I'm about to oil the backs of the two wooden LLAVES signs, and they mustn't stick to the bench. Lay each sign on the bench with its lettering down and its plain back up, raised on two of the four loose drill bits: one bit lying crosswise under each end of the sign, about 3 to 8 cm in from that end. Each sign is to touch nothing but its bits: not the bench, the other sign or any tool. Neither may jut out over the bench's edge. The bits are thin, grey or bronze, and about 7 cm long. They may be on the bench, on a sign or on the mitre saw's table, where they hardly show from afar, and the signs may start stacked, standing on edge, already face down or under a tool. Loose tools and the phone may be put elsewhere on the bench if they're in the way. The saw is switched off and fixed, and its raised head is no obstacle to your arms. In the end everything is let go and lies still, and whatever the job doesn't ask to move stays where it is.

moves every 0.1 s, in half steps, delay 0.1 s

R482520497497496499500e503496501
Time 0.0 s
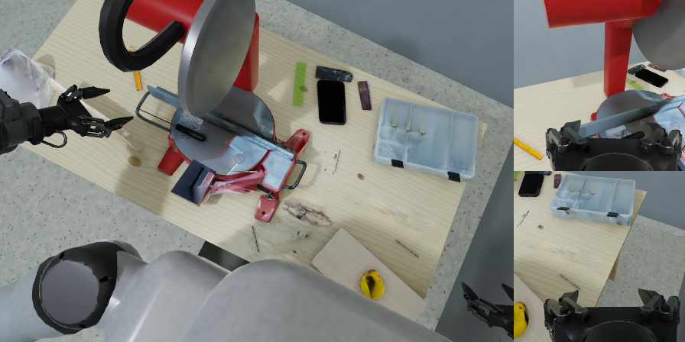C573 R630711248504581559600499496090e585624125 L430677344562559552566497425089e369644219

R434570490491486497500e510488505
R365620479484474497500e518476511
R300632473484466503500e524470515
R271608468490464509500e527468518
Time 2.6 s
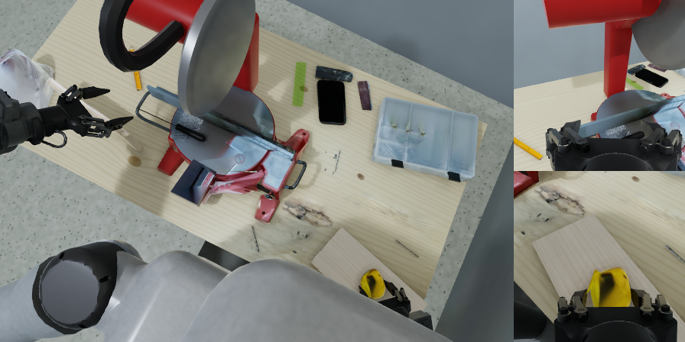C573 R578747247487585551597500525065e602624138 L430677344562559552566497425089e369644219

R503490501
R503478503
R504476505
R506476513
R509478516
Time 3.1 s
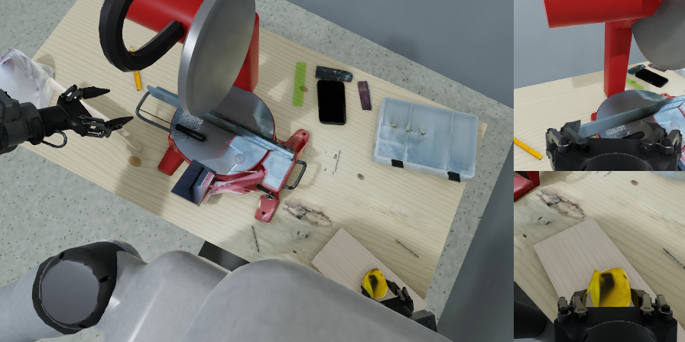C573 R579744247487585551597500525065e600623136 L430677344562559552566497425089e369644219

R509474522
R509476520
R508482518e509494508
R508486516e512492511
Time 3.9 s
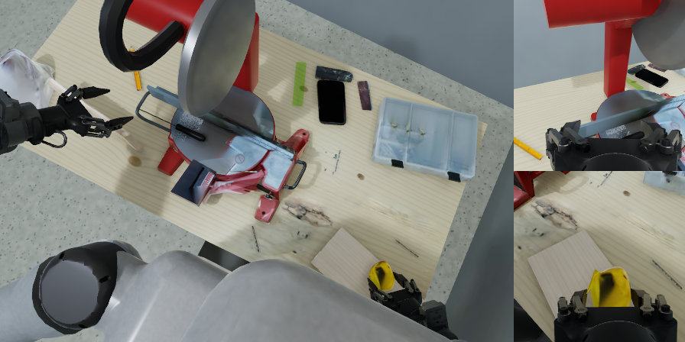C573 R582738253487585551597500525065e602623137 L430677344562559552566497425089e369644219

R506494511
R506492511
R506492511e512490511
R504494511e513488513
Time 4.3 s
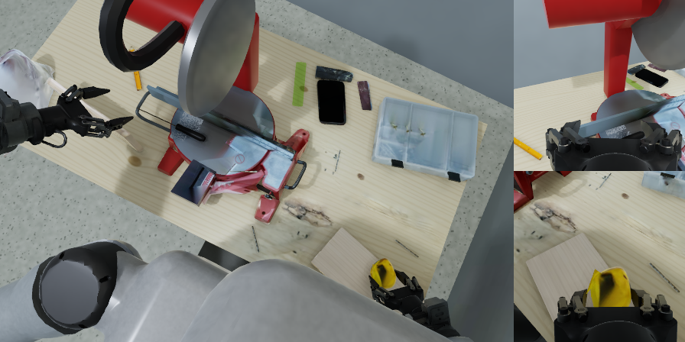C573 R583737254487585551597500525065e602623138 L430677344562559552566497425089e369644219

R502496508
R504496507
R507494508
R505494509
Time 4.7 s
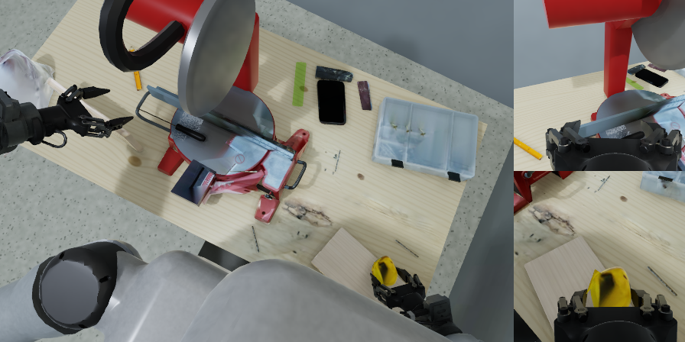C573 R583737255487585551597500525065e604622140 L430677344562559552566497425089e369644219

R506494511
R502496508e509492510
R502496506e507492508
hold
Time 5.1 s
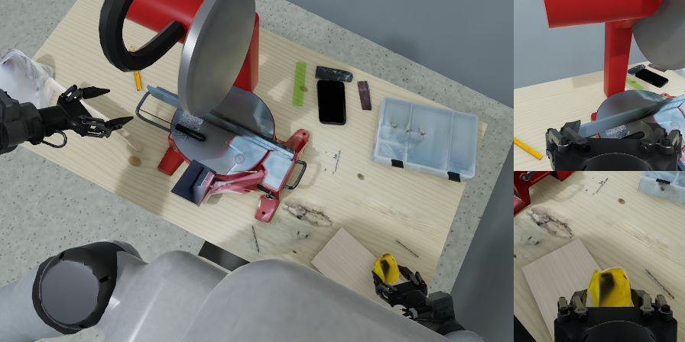C573 R584736257487585551597500525065e605622141 L430677344562559552566497425089e369644219

hold
hold
R506504511501502502490e512504511
R527518537499506504490e538516540
R556532574499508503490e569528581
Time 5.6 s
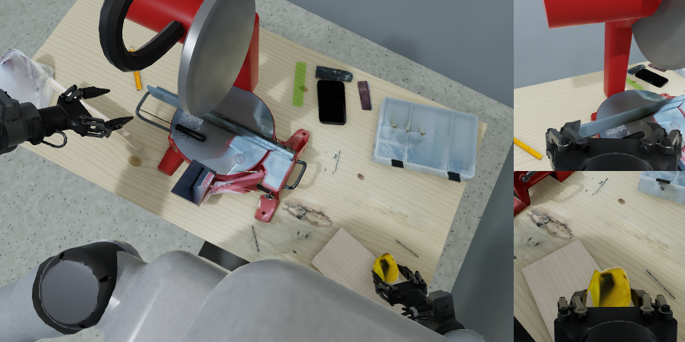C573 R585737259486585551597502523065e609623146 L430677344562559552566497425089e369644219

R575536608498510501490e584530614
R577528624500510500490e582524629
R567516619501508497490e565514620
R541508586e541508586
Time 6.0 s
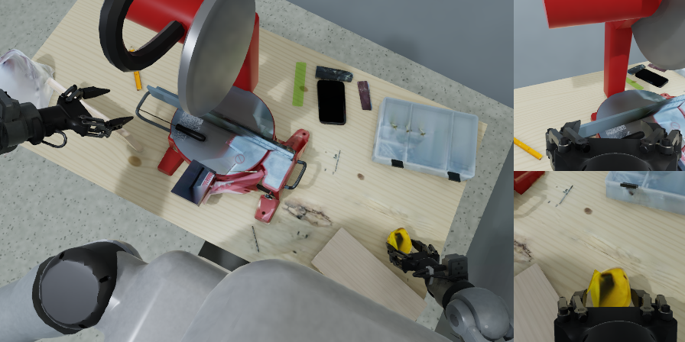C573 R600743280490585552599503514065e621626163 L430677344562559552566497425089e369644219

R514504537e518502542
R506498513
R502496508
R501498504
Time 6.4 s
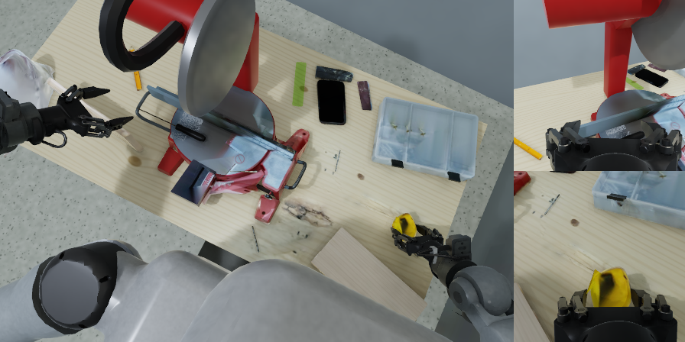C573 R602744284490585551599503514065e625627170 L430677344562559552566497425089e369644219

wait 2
R503498503
R503498503
hold
R514508525500502500490e512500530
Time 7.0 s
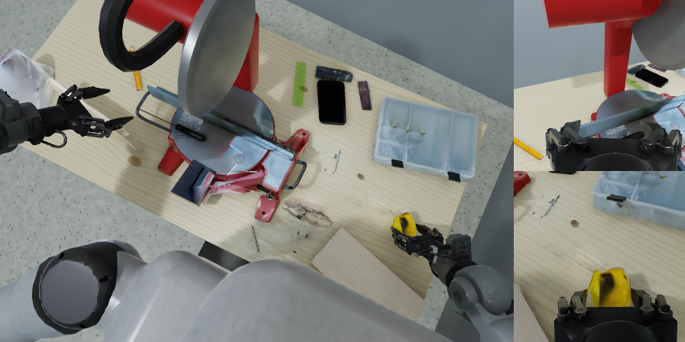C573 R602743285490585551599503514065e626627174 L430677344562559552566497425089e369644219

R546524584499508498490e530500598
R568532638502510493490e538502654
R554522632504506492490e526502643
R517512570e510500577
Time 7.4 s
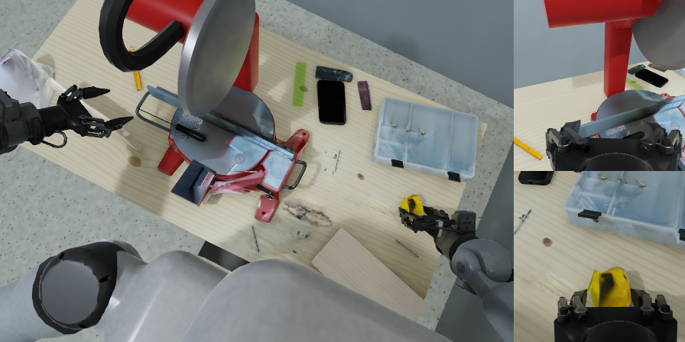C573 R612748305495585553600501507065e629627188 L430677344562559552566497425089e369644219

R502506518
hold
hold
hold
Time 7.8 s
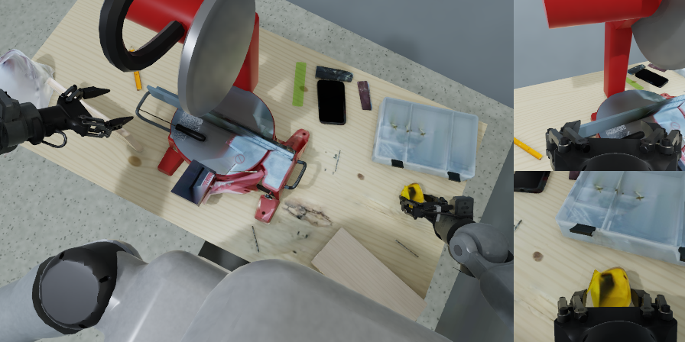C573 R612748307496585553600500508065e630627196 L430677344562559552566497425089e369644219

R502512499
R500520500
R499522498
R499512498500500500518
R500504500500500500518
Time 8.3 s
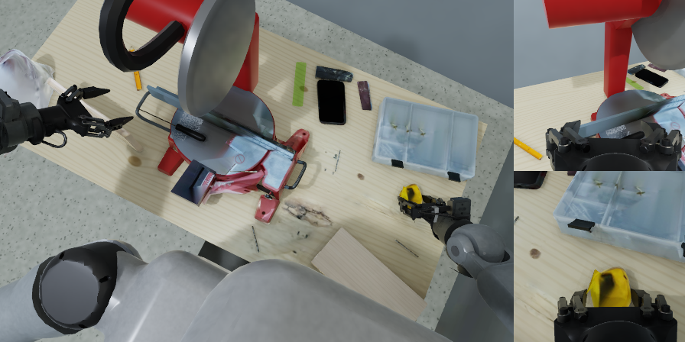C573 R613751307496585553600500508066e630628197 L430677344562559552566497425089e369644219

R499502498499500498515
R499502498499500498505
R497502497
R497502497
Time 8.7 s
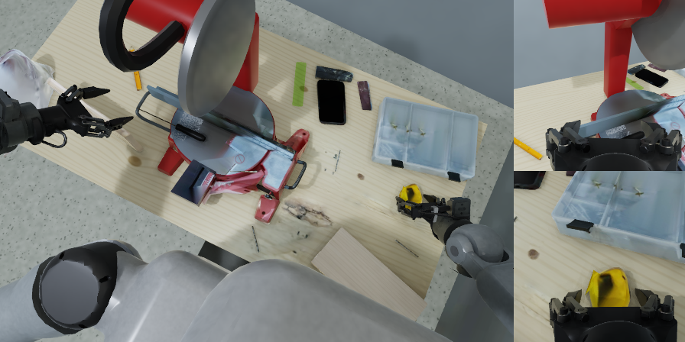C573 R613751307496585553600500507081e630628197 L430677344562559552566497425089e369644219

R497502497
R497490497
R499478496
R503470501
R503466503
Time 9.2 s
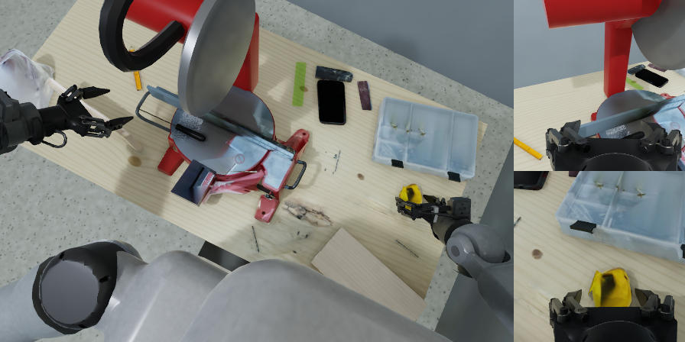C573 R612748307496585553600500508081e630627195 L430677344562559552566497425089e369644219

R501466502
R500466500
R500474500
R500486500
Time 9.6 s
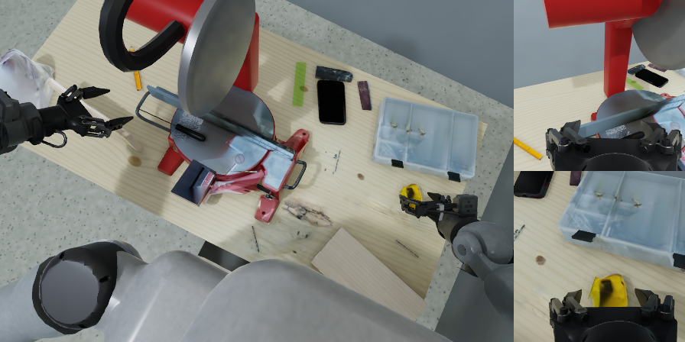C573 R613743307497585553600499508081e630626193 L430677344562559552566497425089e369644219

hold
hold
hold
R497500499498496501500e500498500
R490498495499488498500e500492500
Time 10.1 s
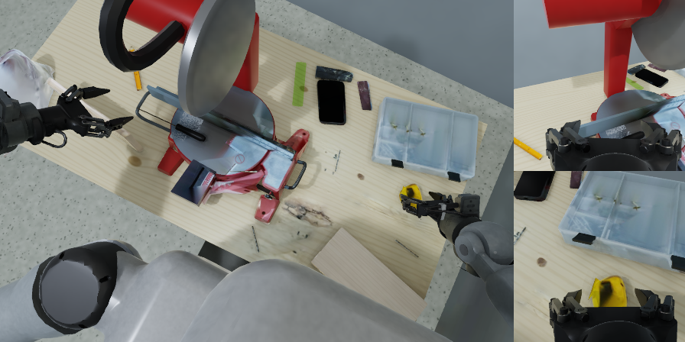C573 R612742307495585552600500509081e630625192 L430677344562559552566497425089e369644219

R486494490500474494500e499486496
R475494476498462492500e498480494
R477498461494456489500e498476492
R479504442490452489500e497472490
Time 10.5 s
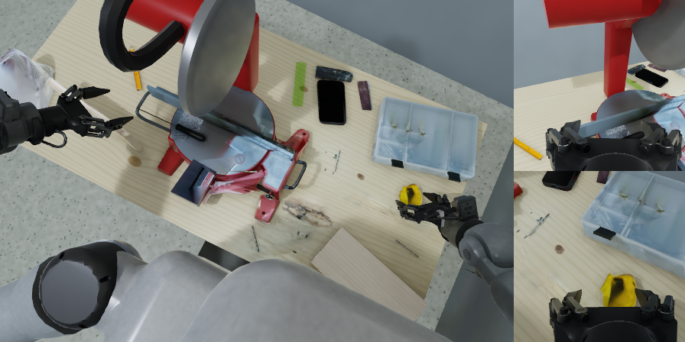C573 R607742302487586549594495533081e630622191 L430677344562559552566497425089e369644219

R485508423484450489500e496472489
R497512408479450486500e496472487
R511514399476454485500e495474485
R519512399476460485500e495476485
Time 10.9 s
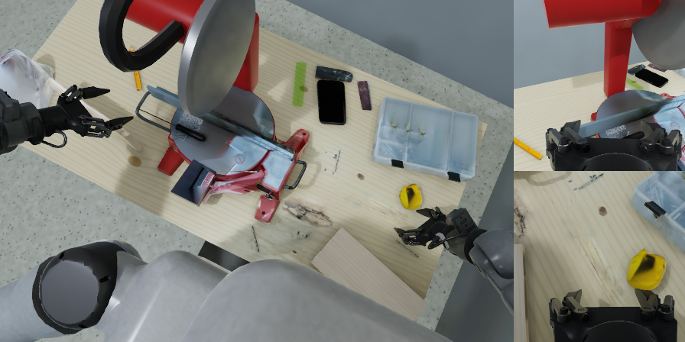C573 R605745283480594529575496566081e629617188 L430677344562559552566497425089e369644219

R525508410479468488500e495480485
R522504427482478491500e496486489
R517502456489488493500e498492492
R509500482495496497500e499498498
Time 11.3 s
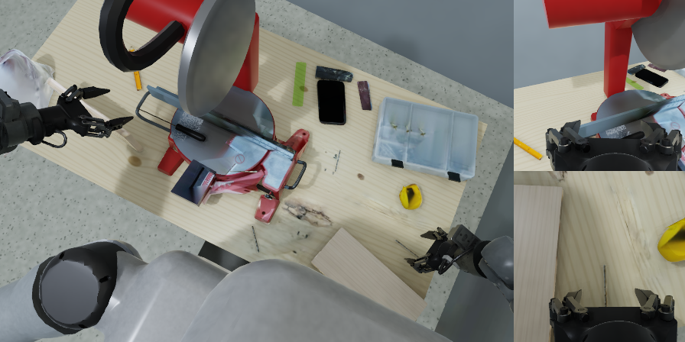C573 R609746268483598514563500578081e628614186 L430677344562559552566497425089e369644219

R503500497
hold
hold
hold
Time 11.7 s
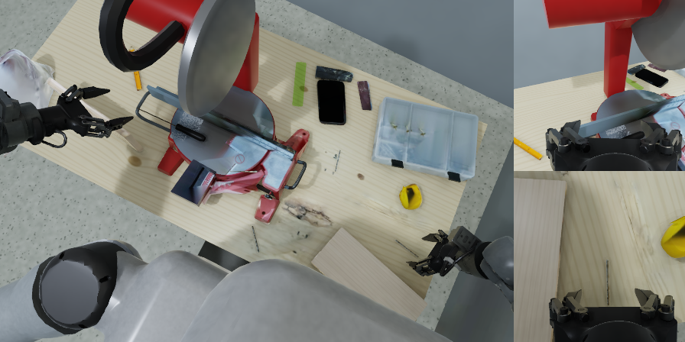C573 R609746268483598513563501578081e628614186 L430677344562559552566497425089e368644221

L504502501500502500500e497498505
L518506503499508504500e492496520
L538514506501516508500e483490539
L559520506501524510500e478484560
L577528502500532513500e475478578
L592536499499538517500e474474599
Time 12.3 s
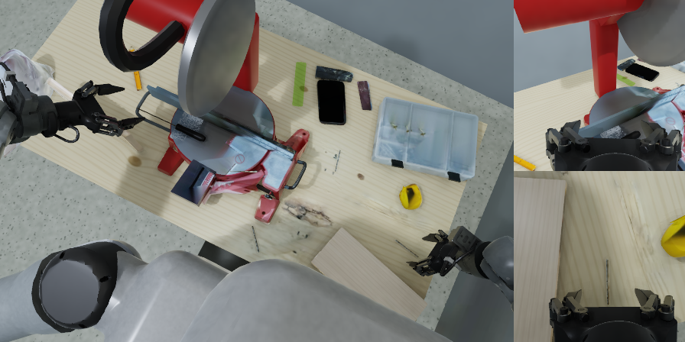C573 R609746268483598513563501578081e628614186 L440681345565563543553502416089e365641232

L606544490500544519500e479470614
L615550479502550520500e487468626
L620556467503556522500e497466638
L620560454503560522500e509464649
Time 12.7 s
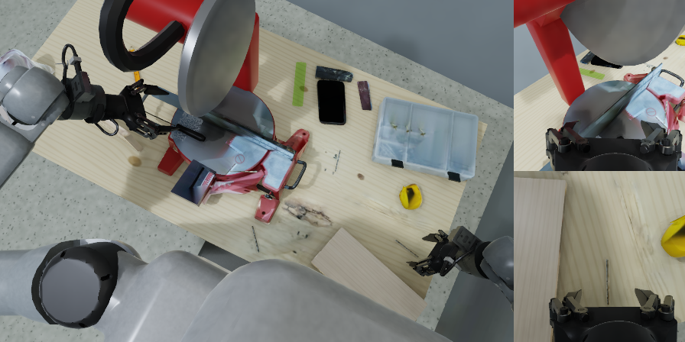C573 R609746268483598513563501578081e628614186 L463691342566572521521509403089e363635256

L619566438501562523500e525464654
L612570423501564523500e540466655
L603572411503568522500e557466654
L590574401504568520500e573470646
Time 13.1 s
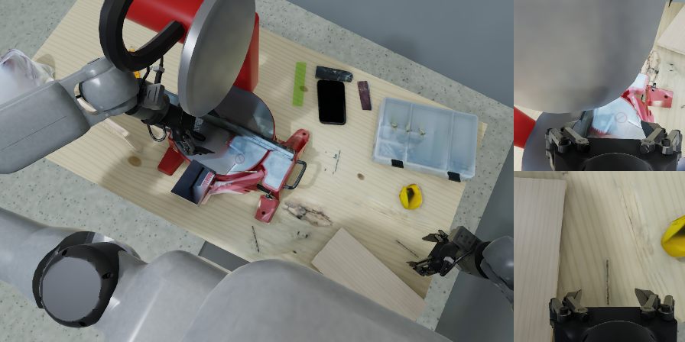C573 R609746268483598513563501578081e628614186 L485704329556582495474512404089e370628287

L579572394504568518500e585474638
L559568392504566520500e599476628
L547564392504566518500e608482616
L532562393501562516500e611486600
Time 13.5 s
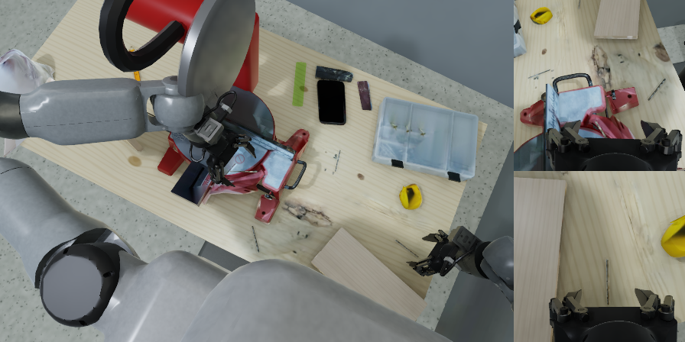C573 R609746268483598513563501578081e628614186 L499718308538589475432509427089e388623313

L519556399502558514500e610488584
L510550408502554512500e605492569
L503542419501548510500e598494554
L497536432501540508500e585496541
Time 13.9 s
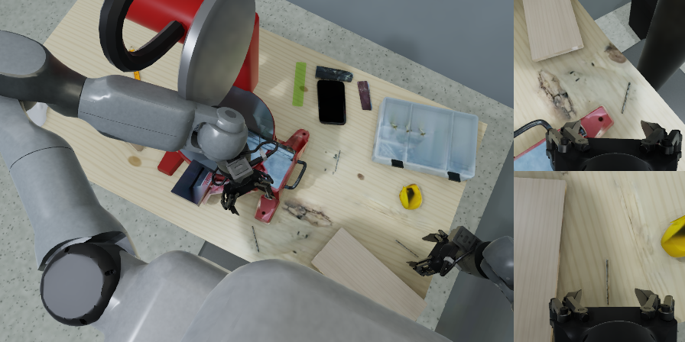C573 R609746268483598513563501578081e628614186 L502728290519592466409503458089e409621328

L493528446500532506500e568498528
L493520460499524504500e551500519
L496512476501516502500e531500511
L497504490501506502500e514500504
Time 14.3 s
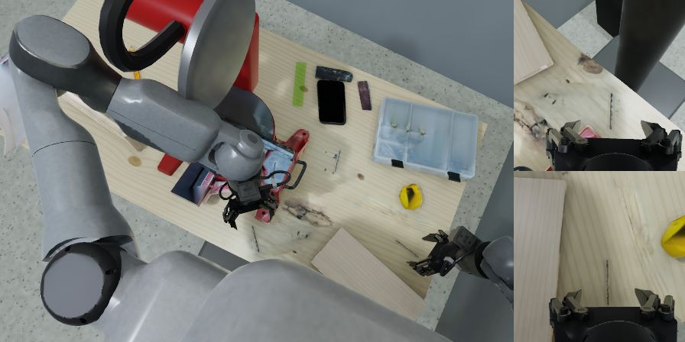C573 R609746268483598513563501578081e628614186 L501732282510593464403500474089e420621333

L498500494
hold
hold
hold
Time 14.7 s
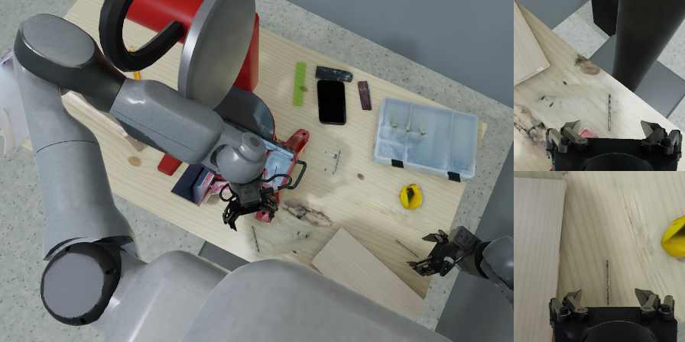C573 R609746268483598513563501578081e628614186 L501733282509593464403500475089e421621333

R498502501500500500460 L500512494500500500460
R496504501500500500460 L501522491500500500460
R494506502500498500460 L501528491500502500460
R494506502500498500471 L502530493500500500463
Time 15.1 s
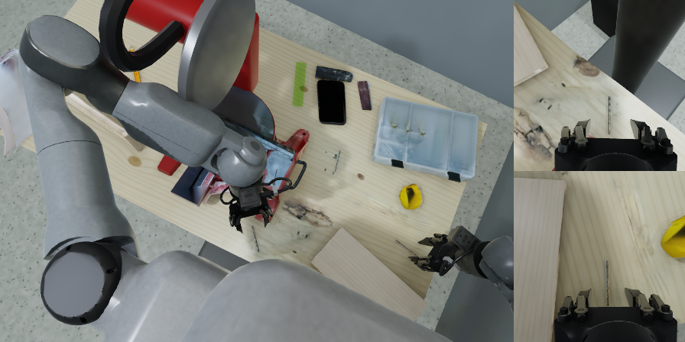C573 R609747268483598513563500578041e629614187 L501736280509593464403500475049e423623334

R497506503500500500483 L502530493500500500475
R497506503500500500492 L502530493500500500486
R496506501 L503528495
R496504501e502488518 L501526496
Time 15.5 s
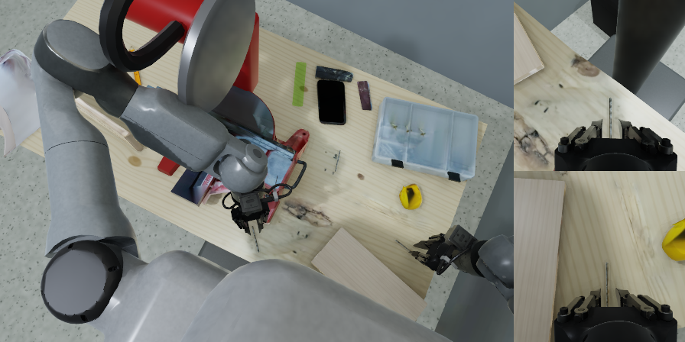C573 R608748269483598513562500578024e629613189 L502741278510593464403500476024e426626335

R496504501e500486519 L501524496
R498502501 L501522496
R500502500 L500512500
R498502501 L500512500
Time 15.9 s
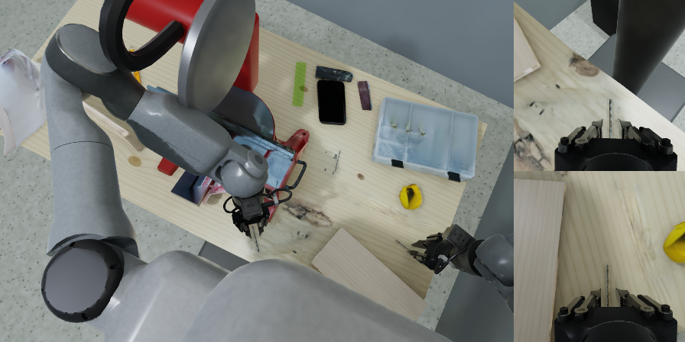C573 R608748269483598513562500578024e629612191 L502745277509593463403500475024e428628335

R498504501 L502514499e518496505
L501516497e523496505
R498502501 L498514501
R496502501e500490513 L500512500
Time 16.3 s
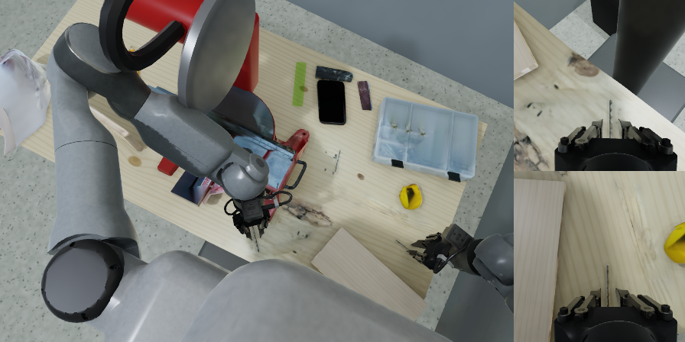C573 R607749269483598513562500578024e629611193 L502747276510593464403500475024e430628336

Re501488515 L500512500
R500502500 L500512500
L501508502e516494503
R500504500 L501508502e516490503
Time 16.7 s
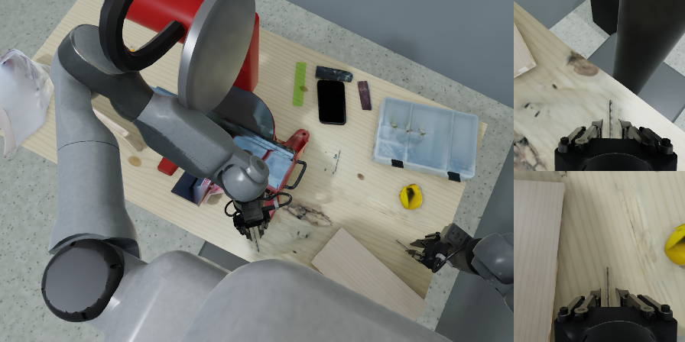C573 R607749270483598513562500578024e629610194 L502749275510593463403500475024e431629336

R499508498 L500508506
R499510498 L499510504
R499510498 L501510502
R500508500 L498512501
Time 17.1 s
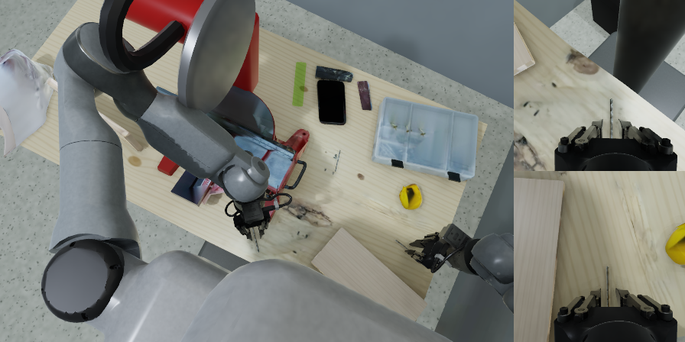C573 R607751270483598513562500578024e629611195 L503750276510593464403500475024e433628336

R499508498 L499510503
R499508498 L501510502e516492503
R499510498e499494517 L501510502e518492503
R500510500e499494517 L499510504
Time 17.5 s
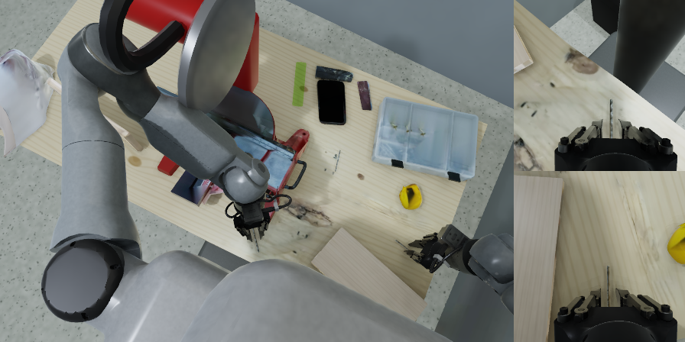C573 R607752270483598514563500578024e629611197 L503752275510593464403500475024e435629337

R503508497 L499506504
R503506495 L501504502
R502506493 L499504504
R501504491 L499504504
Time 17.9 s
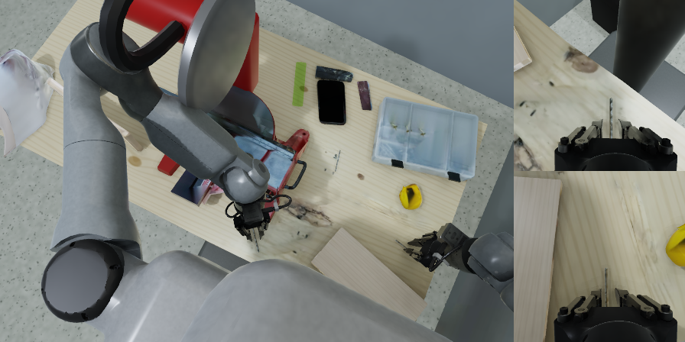C573 R607752271483598514562500578023e629610198 L503752276509593464403500475024e436628337

R501504491 L499504504
R501504491 L499504503
R501504491 L499504503
R501504491 L499504504
R501504491 L499504504
R500504494 L499504503
R500504494 L499504503
R500504494 L499504504
R500504494 L499504504
R500504494 L499504503
R500504494 L499504503
R500504494 L499504504
R500504494 L499504504
R500504494 L499504503
R500502494 L499504503
R500502494 L499504504
R500506494497500499477 L499506504501500502476
R500508494497500499477 L499508503501500502476
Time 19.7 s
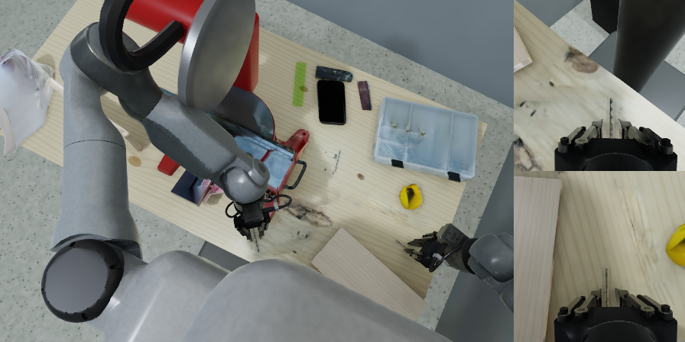C573 R607753271484598514562499578015e629610198 L503753276509593464403500476015e436628337

R498506494498500501485 L499506503500500500485
R497502497 L499504503
R499502496 L499504503e506494500
R497502497 L499504503e507494502
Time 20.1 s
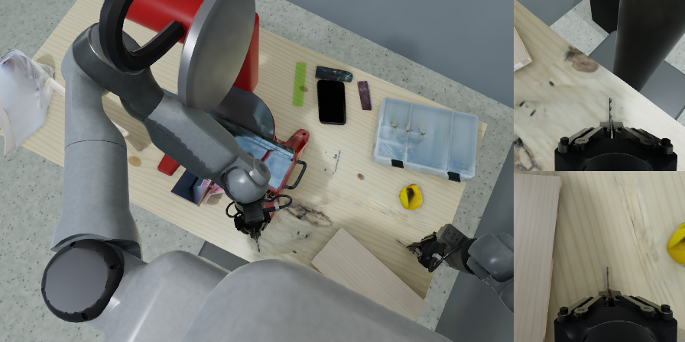C573 R607753270484598513562500578003e629610198 L503753276509593463403500476004e436628337

R497492497 L497494503
R497482497 L499482503
R498470501 L498472501
R499464509 L501470502
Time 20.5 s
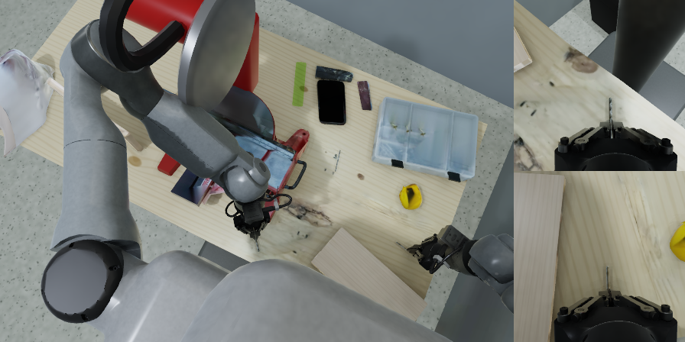C573 R607751268484598512562501578003e629609196 L502750276509593463403500476004e436626337

R499464511 L501470502
R499476509 L501482502
R499488509 L501492502
R497496505e499492504
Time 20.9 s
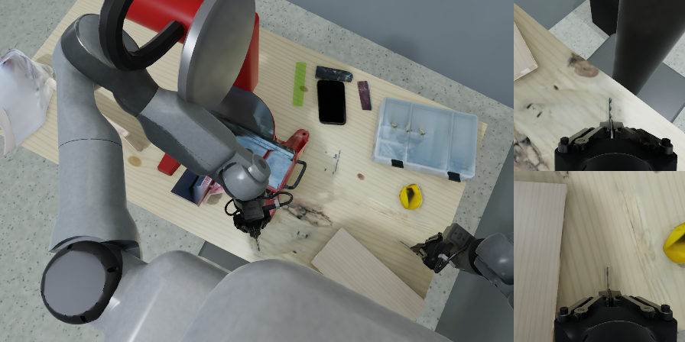C573 R607747269484598512562501578003e629608194 L503747276509593463403500476004e435623337

R497496505
R498494507
R499494509
R497496509
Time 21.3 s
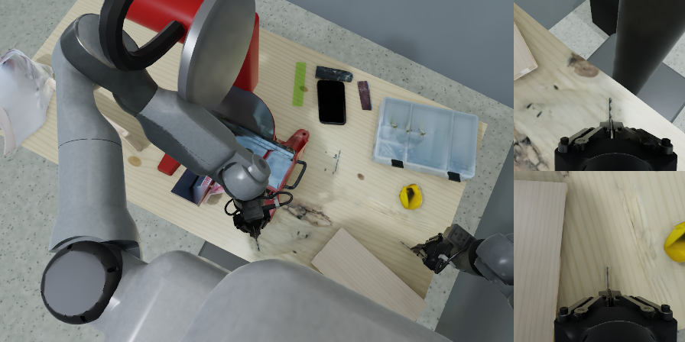C573 R607747269484598512562501578004e628607195 L502746276509593464403500476004e435623337

R496496508
R498496507
R499494509
R499494509
R499494509
R498496507
R496494514504494499497e500498506
R488490533506478498497e502496525
R474486557508456499497e502494552
R457486573508436499497e501496580
R439490577506418498497e498502602
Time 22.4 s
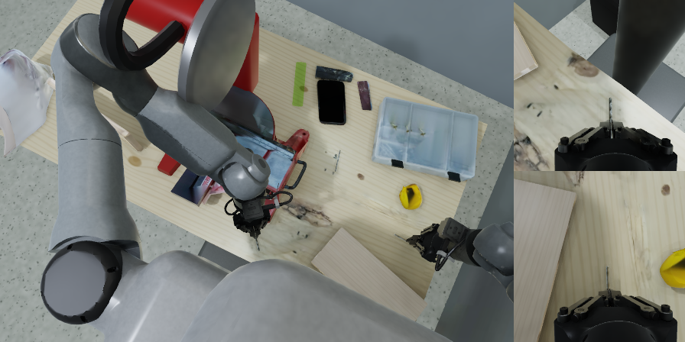C573 R603745278480597512539496592004e628607203 L502746276509593464403500476004e435623337

R416496572502404499497e492514616
R402506562499396498497e486526625
R397516551497396499497e480540626
R398520542495400497497e474552620
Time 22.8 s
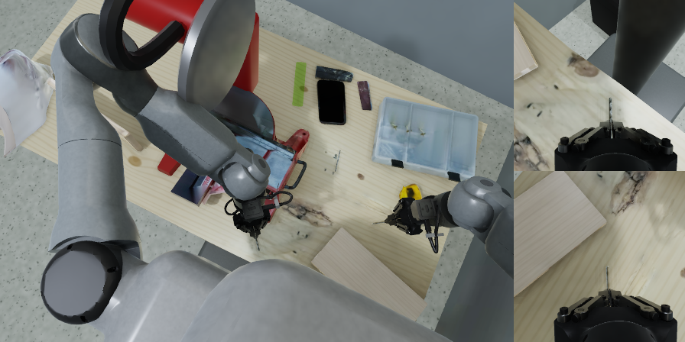C573 R586745289478598497469496595004e626612224 L502746276509593464403500476004e435623337

R411522536495410497497e470558607
R421520534497424497497e468556588
R440516528499442496497e473546566
R458510520500464500497e481532540
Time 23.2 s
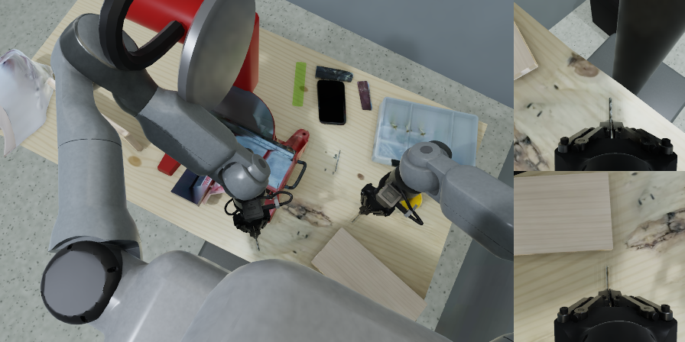C573 R573749295487598484424500565004e622620240 L502746276509593464403500476004e435623337

R480504509500486500497e491514518
R493502504
R497498503
R497498503
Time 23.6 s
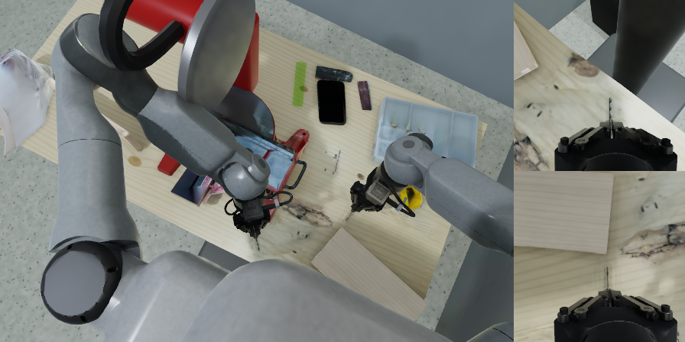C573 R570749296488598483420500560004e620623244 L502746276509593464403500476004e435623337

R497498503
R497498503
R497498503
R497498503
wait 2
L500500500500496500496e496502499
